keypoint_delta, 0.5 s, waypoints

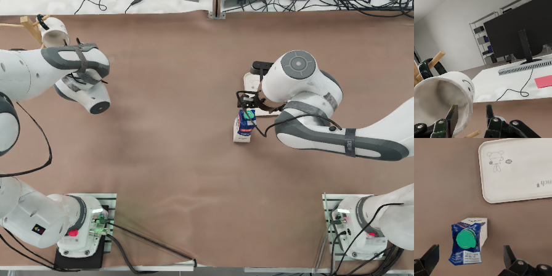R 161 801 374, -8 98 16, 99 9 -6, 85. L -535 810 671, -49 11 86, 84 33 43, 40. Camera 1052, -1 95 32, 100 1 0

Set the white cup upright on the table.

R480500492499501503508499504 L488501517501501502495495497
